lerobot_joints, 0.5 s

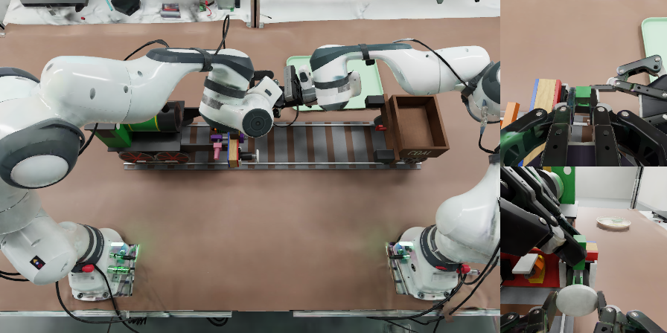R joints -23 71 72 -113 59 178 -144, 492 12 136, 4 93 -37, 100 -1 9, 46. L joints -42 23 -16 -112 73 134 -111, 482 30 197, 70 6 -71, 6 -100 -3, 15. Camera -92 21 1039, 35 1 -94, 0 -100 -1
{"right_j1.pos": -22.6, "right_j2.pos": 70.7, "right_j3.pos": 72.5, "right_j4.pos": -112.9, "right_j5.pos": 59.2, "right_j6.pos": 177.9, "right_j7.pos": -143.9, "right_grip.pos": 53, "left_j1.pos": -41.9, "left_j2.pos": 22.6, "left_j3.pos": -15.8, "left_j4.pos": -112.0, "left_j5.pos": 73.0, "left_j6.pos": 133.9, "left_j7.pos": -111.2, "left_grip.pos": 18}

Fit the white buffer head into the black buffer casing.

{"right_j1.pos": -24.6, "right_j2.pos": 72.8, "right_j3.pos": 73.5, "right_j4.pos": -114.4, "right_j5.pos": 55.5, "right_j6.pos": 179.1, "right_j7.pos": -141.7, "right_grip.pos": 6, "left_j1.pos": -42.0, "left_j2.pos": 23.9, "left_j3.pos": -15.3, "left_j4.pos": -112.0, "left_j5.pos": 74.1, "left_j6.pos": 135.0, "left_j7.pos": -112.0, "left_grip.pos": 0}
